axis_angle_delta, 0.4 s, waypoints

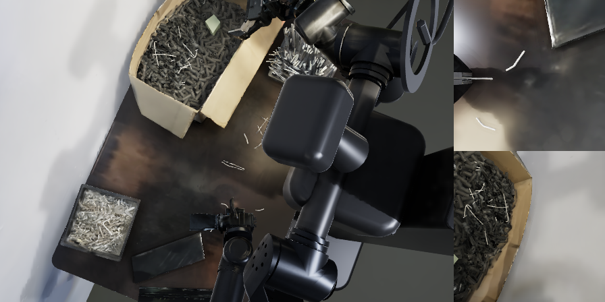R 355 -325 266, 79 23 -58, 26 -97 -2, 107. L 129 185 13, 0 0 -100, 37 -93 0, 2. Camera 151 194 1356, 6 -15 -99, -93 -38 0

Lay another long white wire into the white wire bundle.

left position: -0.2 0.1 2.3; rotation: 0.63 0.76 -0.15 0.3; gripper: 0.0
